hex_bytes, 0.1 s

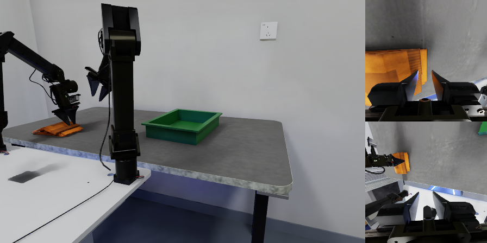R -336 124 854, -46 87 16, 81 49 -32, 34. L -545 279 1029, 29 95 -12, 89 -31 -33, 34. Camera 331, 0 26 97, 100 0 0

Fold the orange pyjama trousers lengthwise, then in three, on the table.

8008008008008008009A37FB7FB7BA8008008009A0
